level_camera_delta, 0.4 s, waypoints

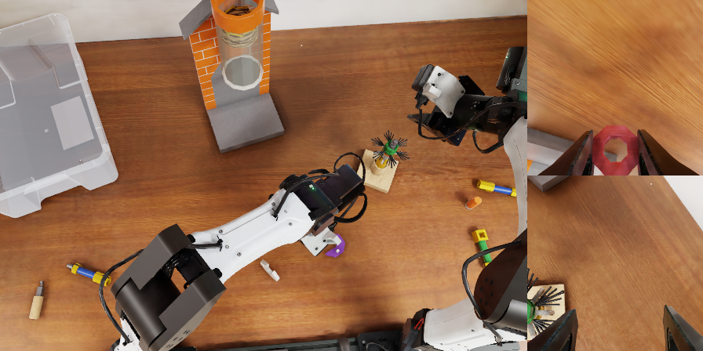R 291 697 414, -46 71 53, 47 -31 83, 53. L 40 828 262, -19 90 39, -70 15 -70, 27. Camera 893, 0 93 37, 100 0 0

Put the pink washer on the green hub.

R514518500538487496501 L552460522497476458497
